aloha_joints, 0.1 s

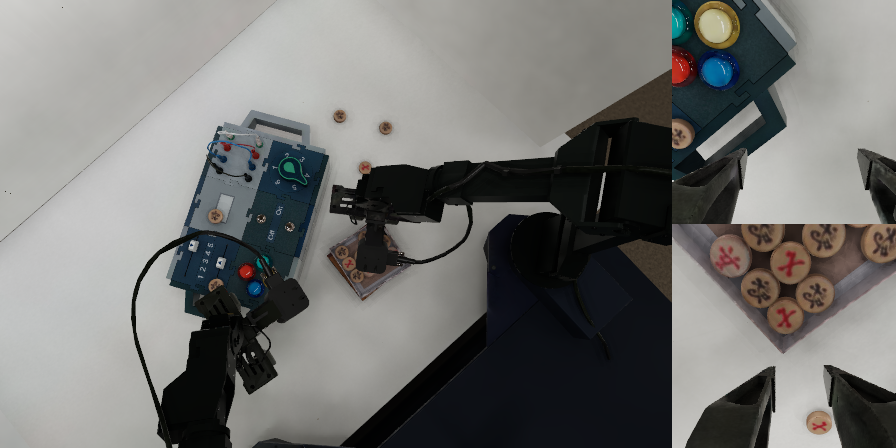R joints 33 6 43 -2 43 -97, 235 -141 85, -1 -2 -100, 74 67 -2, 27. L joints -32 -9 44 0 56 65, 217 157 156, -1 1 -100, -99 13 1, 68. Camera 163 16 904, 13 -11 -99, -66 -75 0
[-0.566, -0.153, 0.764, -0.004, 0.978, 1.128, 0.98, 0.572, 0.108, 0.744, -0.027, 0.746, -1.686, 0.39]

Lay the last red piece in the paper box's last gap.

[-0.566, -0.153, 0.764, -0.004, 0.978, 1.128, 0.99, 0.454, 0.148, 0.672, -0.023, 0.761, -1.843, 0.40]
